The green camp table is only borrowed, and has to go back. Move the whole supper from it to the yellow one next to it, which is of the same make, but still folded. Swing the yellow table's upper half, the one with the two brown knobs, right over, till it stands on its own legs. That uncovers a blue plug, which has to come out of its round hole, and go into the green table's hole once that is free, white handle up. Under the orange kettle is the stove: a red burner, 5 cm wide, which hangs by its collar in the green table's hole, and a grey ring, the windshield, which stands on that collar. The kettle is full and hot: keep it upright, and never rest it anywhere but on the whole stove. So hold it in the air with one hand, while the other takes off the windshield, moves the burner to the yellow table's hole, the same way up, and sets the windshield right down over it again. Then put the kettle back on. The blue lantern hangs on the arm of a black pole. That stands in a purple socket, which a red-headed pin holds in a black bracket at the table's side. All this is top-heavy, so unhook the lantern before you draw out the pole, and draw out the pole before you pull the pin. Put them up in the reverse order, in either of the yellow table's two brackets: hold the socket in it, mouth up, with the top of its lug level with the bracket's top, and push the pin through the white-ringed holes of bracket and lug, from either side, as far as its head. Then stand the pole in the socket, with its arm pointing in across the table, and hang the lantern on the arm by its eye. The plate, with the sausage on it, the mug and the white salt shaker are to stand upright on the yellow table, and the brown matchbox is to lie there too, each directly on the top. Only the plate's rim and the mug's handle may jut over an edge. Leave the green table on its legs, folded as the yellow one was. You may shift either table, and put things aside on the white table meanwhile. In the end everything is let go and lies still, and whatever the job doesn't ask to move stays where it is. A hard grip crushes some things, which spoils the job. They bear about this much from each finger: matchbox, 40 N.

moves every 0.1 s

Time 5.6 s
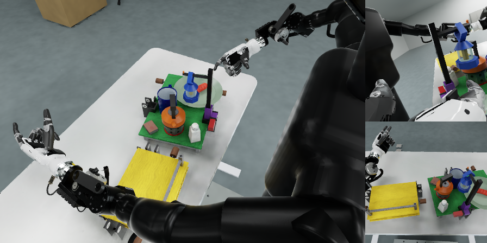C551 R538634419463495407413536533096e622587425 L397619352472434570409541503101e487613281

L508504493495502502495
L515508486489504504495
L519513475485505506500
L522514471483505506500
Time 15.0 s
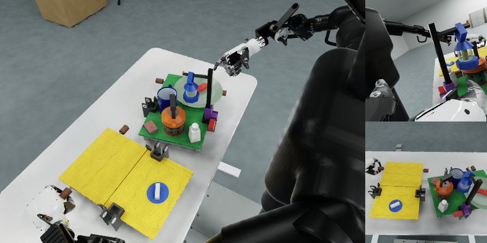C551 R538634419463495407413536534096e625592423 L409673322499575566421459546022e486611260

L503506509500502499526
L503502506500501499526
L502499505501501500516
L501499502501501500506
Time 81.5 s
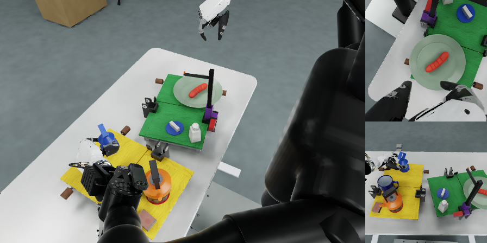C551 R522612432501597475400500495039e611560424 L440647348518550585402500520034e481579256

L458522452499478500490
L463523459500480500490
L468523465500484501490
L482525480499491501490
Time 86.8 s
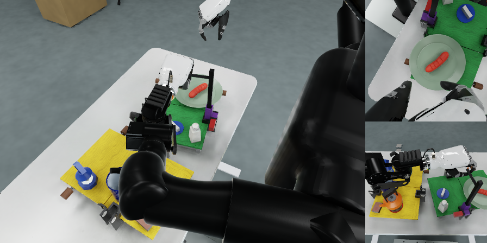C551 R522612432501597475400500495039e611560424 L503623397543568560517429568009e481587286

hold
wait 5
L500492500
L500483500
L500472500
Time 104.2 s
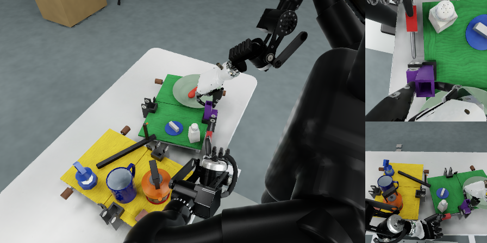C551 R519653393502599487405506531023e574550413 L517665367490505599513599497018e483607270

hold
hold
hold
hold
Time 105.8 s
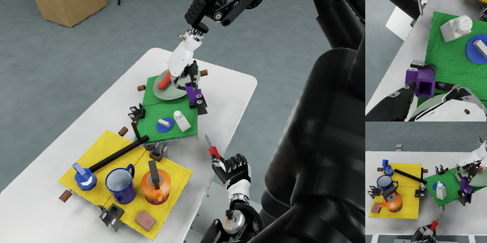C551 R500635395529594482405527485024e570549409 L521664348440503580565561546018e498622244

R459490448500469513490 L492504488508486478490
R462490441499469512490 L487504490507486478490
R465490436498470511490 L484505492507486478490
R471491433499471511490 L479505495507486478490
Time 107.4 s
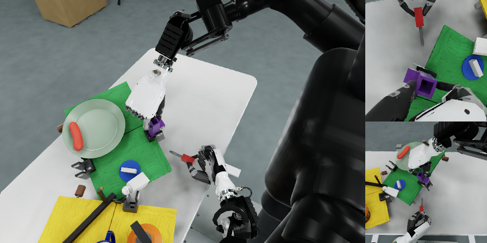C551 R476634358507600500440504420026e550558395 L501666345420537548552500586018e509629239

R504500490499497499490
R504500490499497499490
R505501491498498499490
R506502491497498500490
R508504493495499500490
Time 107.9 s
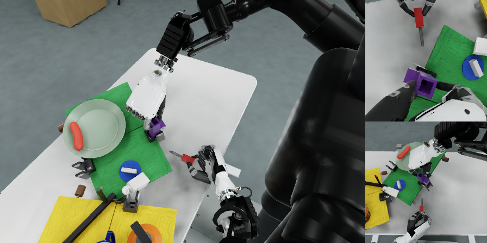C551 R477635358507600499440503420026e550558396 L501666345421538548552500586018e509629239

R509506494494500500490
R510506494494501500490
R510506494494501500490
R510506494494500500490
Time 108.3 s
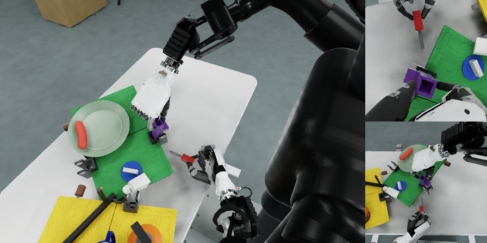C551 R479638359505600493436498423026e553559400 L501666345421538548552500586018e509629239

R509506494494500500490e506508513
R508504494495500500490e505507512
R508504494495500500490
R507502493496499500490
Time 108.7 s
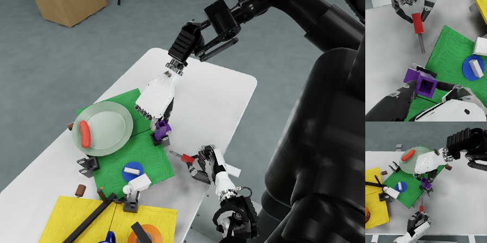C551 R481640360504599488434494425026e555562404 L501666345420538548552500586018e509629239

R505501493497498500490
R504499492
R504498492
R504498492
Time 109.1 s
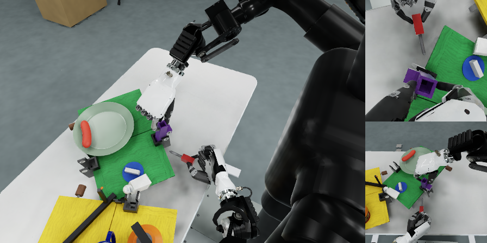C551 R481641360504599487434493425026e555562405 L501666345420538548552500586018e509629239

R503498492
R503498492
R503498492
R503498492
R503498492
R504499493498498500490 L505493494
R505501494497499501490 L509486488
R506503495496500501490 L507485476500499500490
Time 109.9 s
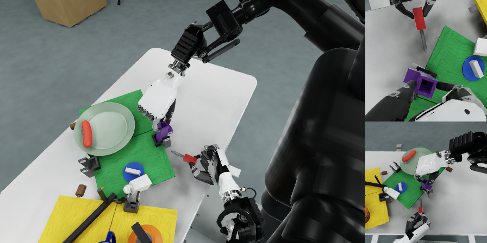C551 R482641360504599486433492426026e556563406 L503662342420537547551500586018e510626236

R506504497495501501490 L501488467500496500490
R506505498495502501490 L493495463500494500490
R506505499495502501490 L488500462500493500490
R506506499495502501490 L484502460499492500490
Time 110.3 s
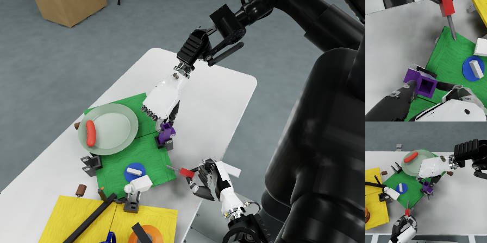C551 R484644360502598480431487429026e558565409 L500660328416537540543499590018e512619227

R506506500495503501490 L484502461499492500490
R506507501495503502490 L483503462499492501490
R506507501495503502490 L483505462499492501490e516483482
R505506501495503501490 L481508463499492500490e518486484
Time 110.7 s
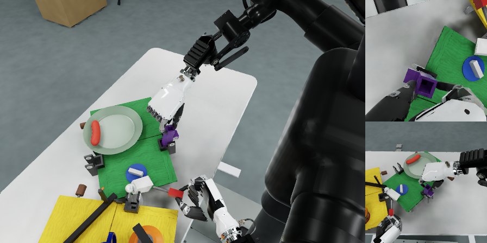C551 R487647361499596474428481433026e560567413 L492660313412536530532499595018e516612219

R504506502496502501490 L481512464499492499490
R504506502496502501490 L484510474499494500490
R504506502496503501490 L488507483500496500490
R503505501497502501490 L494503492e514500495
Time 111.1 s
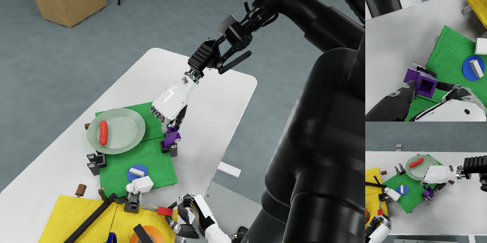C551 R488650362496595469426476437026e562570415 L485663304409536523524498597018e520609217

R503504501498502501490 L499502497e516502495
R503503500 L503503498
R503503500498500501490 L502502499
R503503500
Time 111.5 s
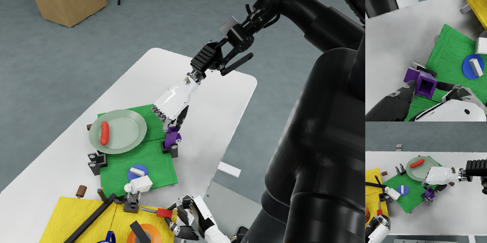C551 R489651362494594467425474439026e563571416 L485664303409536522523498597018e524609215

R503504500499501500490 Le513502497
R502503499 Le513502497
R502502499 L501502498
R501502499
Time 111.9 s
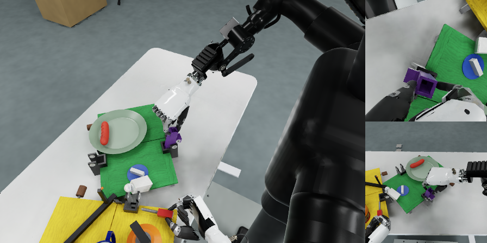C551 R489651362493594466425473440026e564572416 L486664303410537522523498597018e526610215

R501502499 L499498500
R501502500
R501501500
hold
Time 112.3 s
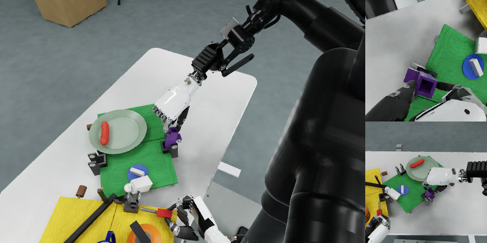C551 R489651362494594466425473440026e564572416 L485664303410536523524499597018e526610215

hold
hold
hold
L500508501499500500490
L501517502498499500490
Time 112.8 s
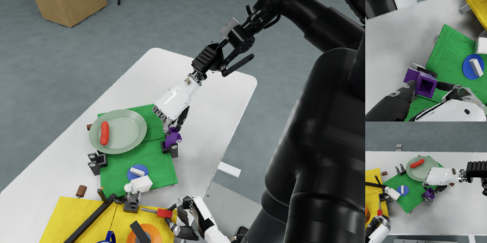C551 R489651362494594466425473440026e564572416 L486666303410536522524499597018e527611215

L501517501
L500512501e514510502
L500506500500500500525e512505500
L501504498500499499525
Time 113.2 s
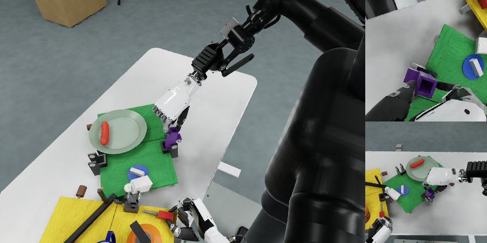C551 R489651362494594466425473440026e564572416 L486670303409536522523500597024e530615216

L500501499500500499514
hold
hold
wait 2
L505490498
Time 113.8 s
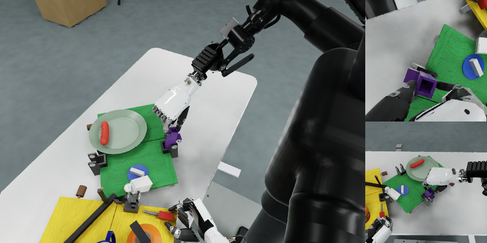C551 R489651362494594466425473440026e564572416 L486669303410537521523500597031e530614215

L511480497
L514471500497505506500
L515466502495510511500e500475490
L509465510491519522517e489473493
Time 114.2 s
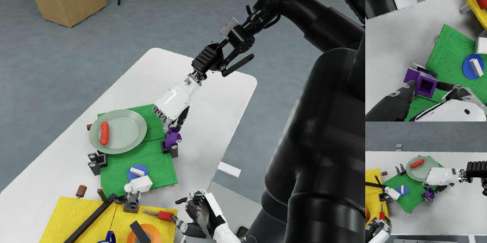C551 R489651362494594466425473440026e564572416 L491656305408525531534508594034e529605212

L504466515487527531517
L498461520487528538509
L496457523489527541500
L497456524492524543500
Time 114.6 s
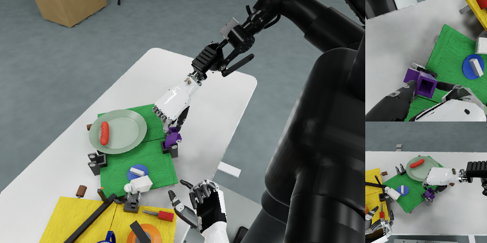C551 R489651362494594466425473440026e564572416 L492639313425485564551548571044e518594213

L498457524493523545500
L502459523495521546500
L504461522496520547500
L506469519497518546500
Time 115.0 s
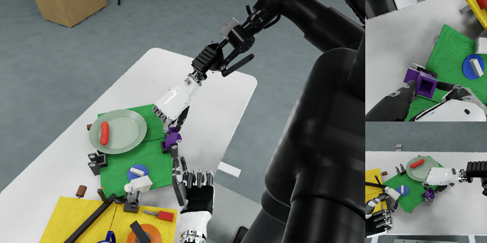C551 R489651362494594466425473440026e564572416 L494623323471454584525581554044e512588215

L506475516496517547500
L504485512495516547500
L503490510495516548500
L497500507494514547500
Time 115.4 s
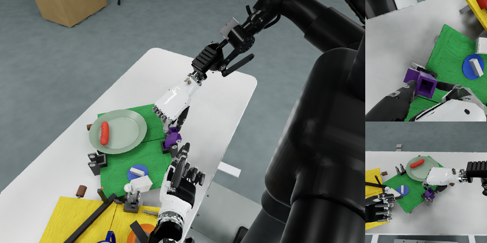C551 R489651362494594466425473440026e564572416 L497619328526460588477586546044e509586217

L492506504493513547500
L486512501493513547500
L483515500493514547500
L478517499492515546500
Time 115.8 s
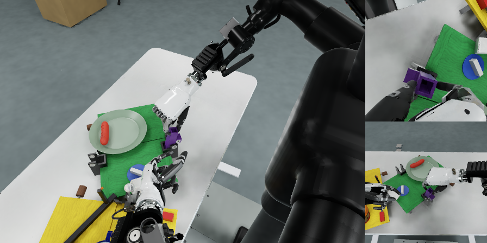C551 R489651362494594466425473440026e564572416 L492626327559503581434558547044e506588219

L476518498492515546500e491505507
L473520497491517545500e489507509
L473522497489520543500
L473519501488519538500
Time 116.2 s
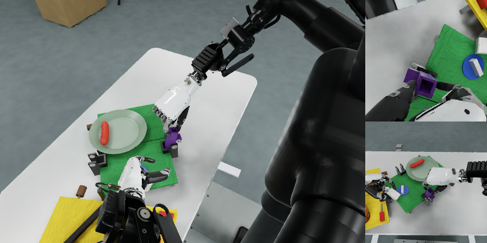C551 R489651362494594466425473440026e564572416 L481637325559556559423517561044e501591223

L476516504488519534500
L476512506487519531500
L477511508487519529500
L480516507490515522500
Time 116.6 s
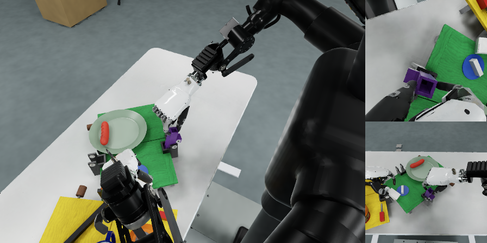C551 R489651362494594466425473440026e564572416 L471645325537588530439499579044e495597230

L484523504493510515500
L490523500496505507500
L495520500
L497512499
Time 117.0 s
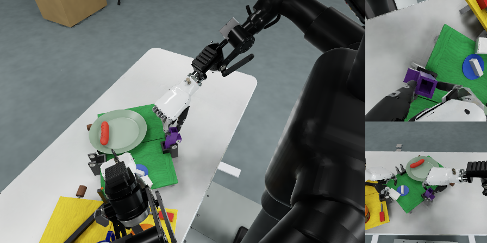C551 R489651362494594466425473440026e564572416 L466653325530592524444497583044e494599233

L501505499
hold
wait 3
L499507500
L497513498
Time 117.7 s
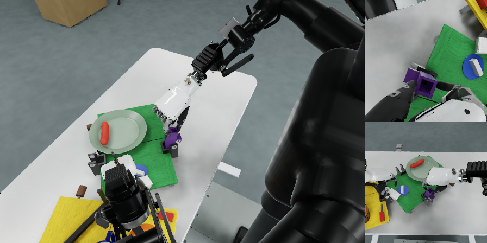C551 R489651362494594466425473440026e564572416 L466655325530592524444497583044e494600233

L497516497
L496515497
L497513498
L498511498
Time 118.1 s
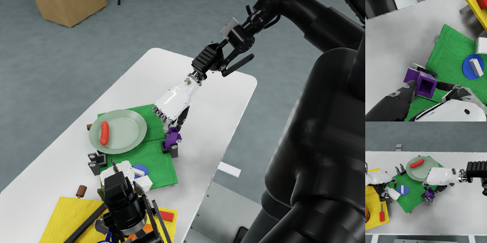C551 R489651362494594466425473440026e564572416 L464660324530592524444497583044e494602233

L499506499501500500460
L500502500501500500460
L500501500500500499475
L500501499499500499475
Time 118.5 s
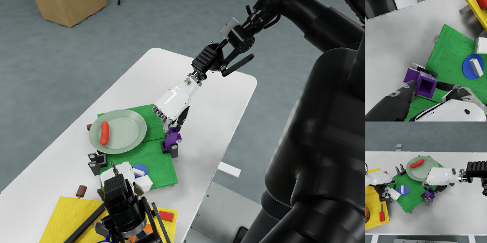C551 R489651362494594466425473440026e564572416 L464661324531592525444496583030e494602233

L500501499499500500475
hold
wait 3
R498500499500500497490 L502493501
R496500498501501494490 L504485502
